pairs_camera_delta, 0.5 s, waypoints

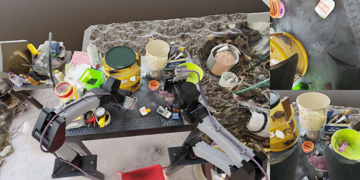R 176 -63 805, -20 -78 59, 98 -20 7, 54. L -53 62 932, 63 22 75, -25 97 -7, 62. Camera 924, -2 -55 -84

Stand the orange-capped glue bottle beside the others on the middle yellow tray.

R: position x=-1 y=+2 z=-3 rotation rx=+0.5 ry=-0.8 rz=-0.9 grip=-1 | L: position x=+68 y=+11 z=+10 rotation rx=-0.9 ry=+1.6 rz=+25.9 grip=+3
